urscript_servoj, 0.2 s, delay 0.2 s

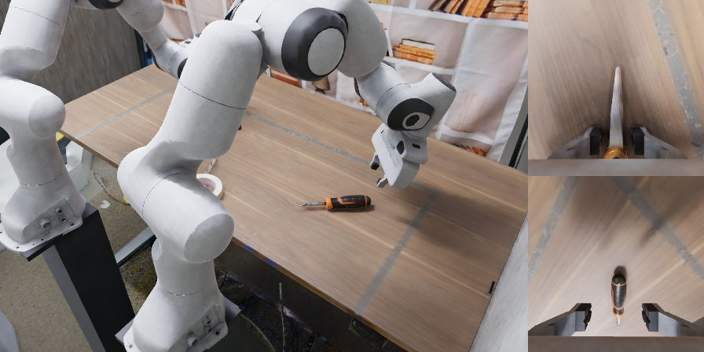R joints -12 31 -7 -109 16 120 65, 541 -408 114, -23 27 -93, -76 -64 0, 56. L joints 10 42 -10 -111 15 152 -39, 605 242 11, 0 0 -100, 95 -30 0, 32. Camera -321 -679 845, 60 45 -66, 60 -80 1
servoj([-0.2168, 0.5327, -0.1267, -1.8968, 0.2825, 2.0871, 1.1374]) # right
rq_move(71) # right
servoj([0.1818, 0.7338, -0.1825, -1.9434, 0.2647, 2.6485, -0.6742]) # left
rq_move(149) # left

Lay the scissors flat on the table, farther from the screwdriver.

rq_move(66) # right
servoj([0.1809, 0.7338, -0.1825, -1.9434, 0.2647, 2.6485, -0.6742]) # left
rq_move(171) # left
